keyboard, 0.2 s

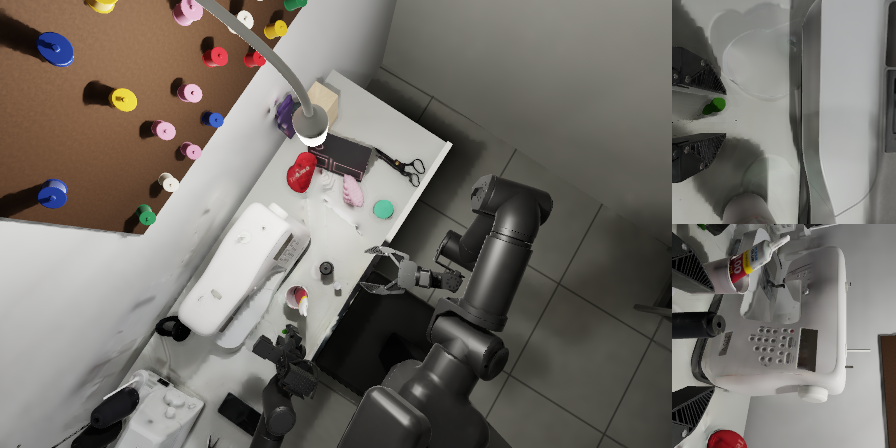R 73 959 -17, -96 24 15, 16 1 99, 86. L -168 1111 -243, -27 92 27, 60 -6 80, 39. Camera 1154, 0 99 11, 100 0 0

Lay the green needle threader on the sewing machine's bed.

L> a3 f6 s1 k2 q2 l1 x1
